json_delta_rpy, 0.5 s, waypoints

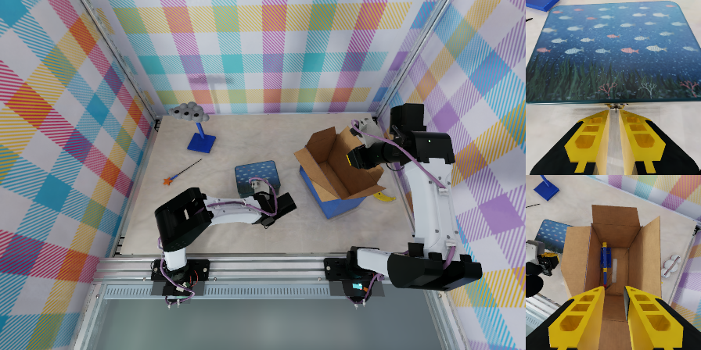R 286 -279 290, 51 25 -83, 45 -89 0, 26. L 257 21 41, 68 14 -72, 18 -98 -2, 12. Camera -109 0 850, 51 1 -86, 0 -100 -2

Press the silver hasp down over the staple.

{"right": {"position": {"x": -0.6, "y": -12.5, "z": -1.1}, "rotation": {"roll": 0.3, "pitch": -0.7, "yaw": -0.2}, "grip": 0.57}, "left": {"position": {"x": -11.4, "y": 3.0, "z": 5.8}, "rotation": {"roll": -0.6, "pitch": -0.3, "yaw": -1.4}, "grip": 0.55}}
